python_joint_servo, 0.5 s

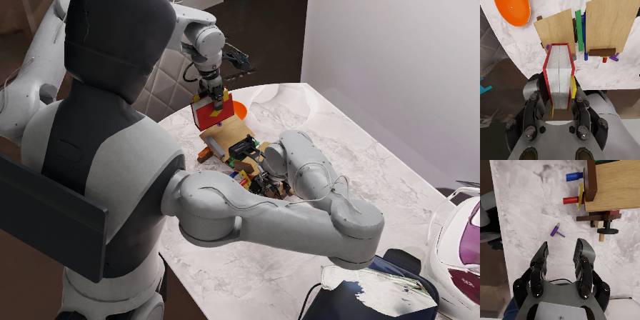R joints 2 -18 -10 -123 -15 -17 54, 334 -180 174, 13 40 -91, 95 -32 0, 53. L joints -38 -80 36 -79 -44 21 -61, 479 47 280, 12 -2 -99, -48 -88 -4, 39. Camera -613 -669 1398, 60 35 -72, 50 -87 0
right.servo_j([0.041, -0.312, -0.168, -2.154, -0.259, -0.299, 0.949])
right.gripper.move(0.053)
left.servo_j([-0.666, -1.388, 0.636, -1.370, -0.765, 0.370, -1.057])
left.gripper.move(0.039)

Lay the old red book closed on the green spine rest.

right.gripper.move(0.054)
left.servo_j([-0.496, -1.581, 0.589, -1.127, -0.832, 0.558, -1.000])
left.gripper.move(0.000)
